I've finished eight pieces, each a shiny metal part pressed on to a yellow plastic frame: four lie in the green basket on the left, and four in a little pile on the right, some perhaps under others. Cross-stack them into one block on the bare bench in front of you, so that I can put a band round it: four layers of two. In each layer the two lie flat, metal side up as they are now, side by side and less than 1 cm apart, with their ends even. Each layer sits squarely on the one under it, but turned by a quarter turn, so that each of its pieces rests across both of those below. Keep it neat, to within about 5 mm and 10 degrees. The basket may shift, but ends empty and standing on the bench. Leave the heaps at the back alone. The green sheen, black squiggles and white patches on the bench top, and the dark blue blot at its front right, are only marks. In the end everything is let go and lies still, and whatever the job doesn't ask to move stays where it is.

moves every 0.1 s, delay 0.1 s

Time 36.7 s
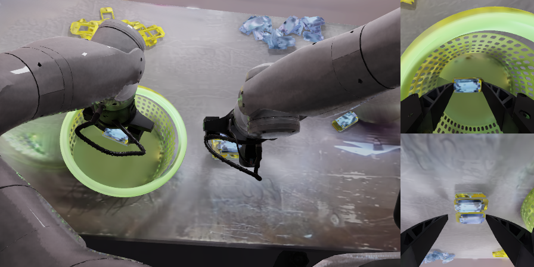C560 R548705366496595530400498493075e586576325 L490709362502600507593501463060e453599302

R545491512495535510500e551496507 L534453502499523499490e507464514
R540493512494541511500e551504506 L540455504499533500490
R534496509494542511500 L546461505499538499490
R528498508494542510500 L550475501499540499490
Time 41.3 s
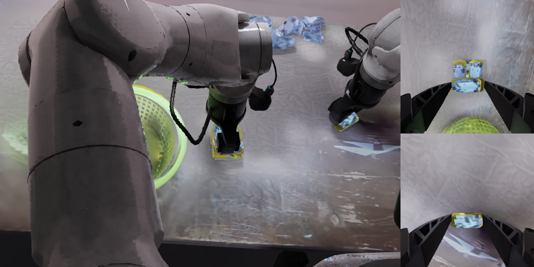C560 R613714383500600500583500556060e625599324 L540706361508600497510496401075e488591321

R490482498500499500490 L493481501
R479477495500498500490 L486474500
R461473489500488501490 L473467499
R451472486500478501490e486466507 L464463498501499501500
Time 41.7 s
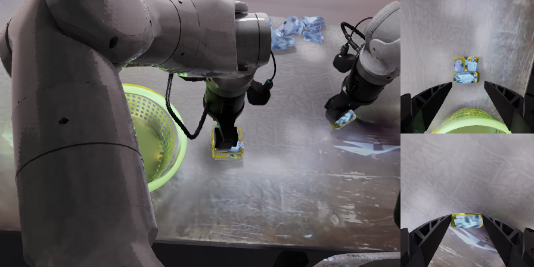C560 R607707380500600499581501559060e626593324 L537699360508600497509496401075e484585320

R445477483499468501490e473466509 L452465497501499503500
R446482482499461500490 L448468496502499504500
R446490481499459500490 L442478495502499504500
R444493482499459501490 L440485494502500503500e460487476
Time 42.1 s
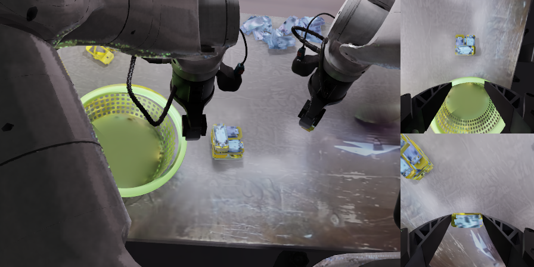C560 R584699373498600497546503589060e617582327 L519687358504600498510498401075e470574314

R444497482499464501490 L441493493501499503500e462495475
R444498483500469500490 L445497492501498502500
R452499485501480500490 L454499493
R459499488501489500490 L461499494
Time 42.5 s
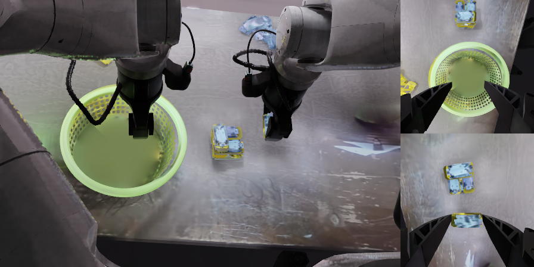C560 R562698365498600495500505600060e603580328 L497684356500600500510500401075e457571306

R474499494501495500490 L475498497
R483499496 L483499498
R494499501 L493499499
R497500502 L496500499
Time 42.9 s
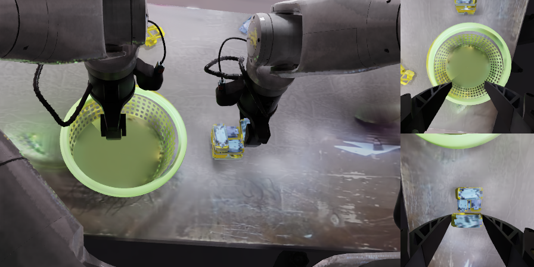C560 R552698362498600495492505600060e597580328 L488684355500600500511500401075e453570302

R499500503
R500500502
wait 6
R495505501
R490511501501500499490
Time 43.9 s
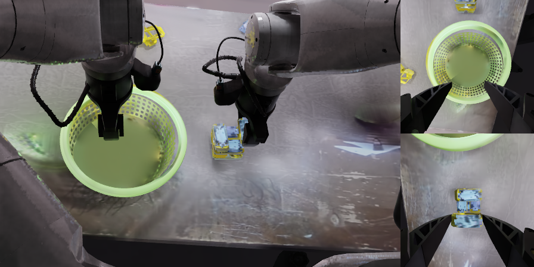C560 R552699363498600496493504600060e596581328 L487684355500600500511500401075e452570302

R491515500
R494516499
R498513500
R499509500
